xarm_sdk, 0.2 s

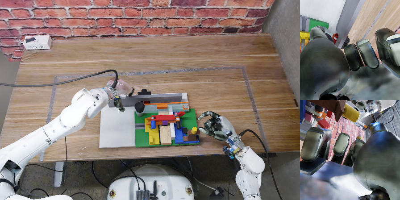R 391 -203 193, -1 87 49, -100 -1 0, 29, tips 41 -141 240, 43 -180 240, 32 -140 150, 53 -143 142, 67 -149 120. L 521 107 170, 0 -4 -100, 93 -36 1, 63, tips -13 131 242, -13 206 239, 4 149 142, 22 154 132, 41 162 118. Camera 0 22 1123, 48 -2 -88, -5 -100 0
right.set_servo_cartesian([391.2, -202.6, 192.9, -0.5, 60.5, 90.0])
right.set_gripper_position(263)
right.move_thumb(41.3, -140.9, 239.6)
right.move_index(42.7, -179.7, 240.0)
right.move_middle(31.6, -140.3, 150.0)
right.move_ring(53.2, -143.4, 142.3)
right.move_little(67.0, -149.2, 119.7)
left.set_servo_cartesian([521.0, 106.8, 170.3, 179.2, 2.1, 68.8])
left.set_gripper_position(554)
left.move_thumb(-13.4, 130.9, 241.8)
left.move_index(-12.5, 205.6, 239.2)
left.move_middle(4.1, 149.1, 142.0)
left.move_ring(22.1, 153.6, 132.4)
left.move_little(40.8, 162.1, 118.0)

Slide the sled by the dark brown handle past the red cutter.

right.set_servo_cartesian([391.2, -202.8, 193.1, -0.7, 60.4, 89.9])
right.set_gripper_position(274)
right.move_thumb(41.2, -141.5, 239.4)
right.move_index(42.8, -179.0, 239.7)
left.set_servo_cartesian([522.0, 141.2, 176.0, 179.0, 1.7, 69.2])
left.set_gripper_position(582)
left.move_thumb(-13.4, 131.1, 241.7)
left.move_index(-12.4, 205.4, 239.2)
left.move_ring(22.1, 153.5, 132.5)
